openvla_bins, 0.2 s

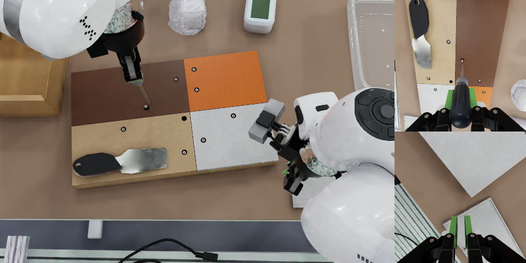R 188 74 782, -9 28 96, 51 -81 29, 15. L -115 -115 724, 3 34 94, -26 -91 34, 27. Camera 856, -3 -34 -94

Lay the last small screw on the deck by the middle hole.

153 142 126 130 148 181 45 128 129 128 128 128 128 0
